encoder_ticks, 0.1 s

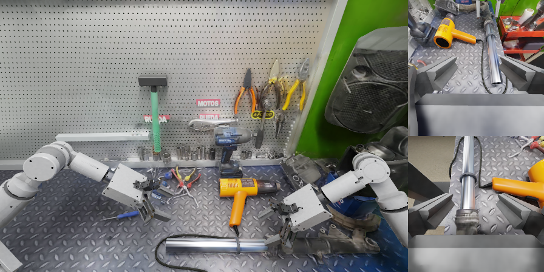R joints 119 -62 -90 -106 75 101 -41, 446 -191 82, 1 64 -77, 100 -2 0, 74. L joints 52 72 -65 -110 -67 80 22, 492 105 144, 1 -76 -65, -100 -1 0, 74. Torso joints 0. Base. Camera 103 -1 681, 83 0 -56, 0 -100 0
3405,1340,1021,848,2906,3193,1585,74,2634,2868,1311,798,1288,2960,2293,74,0,0,0,2048

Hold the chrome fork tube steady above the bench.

3353,1322,965,850,2855,3129,1548,74,2634,2868,1311,799,1288,2960,2293,74,0,0,0,2048
